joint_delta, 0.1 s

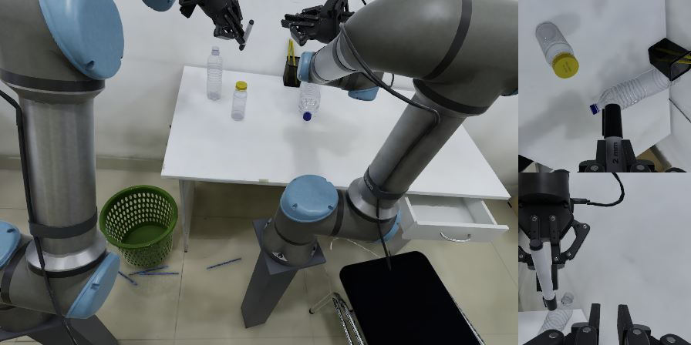R joints -110 -92 -128 14 145 -47, 495 -394 1095, 77 60 -21, 62 -66 43, 18. L joints -115 -115 -77 -60 51 -79, 529 -273 1029, -1 -66 -75, 75 -50 43, 15. Camera -332 0 1478, 58 -29 -76, -28 -95 15

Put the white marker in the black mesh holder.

R566539468446551440501 L500500500500500500485
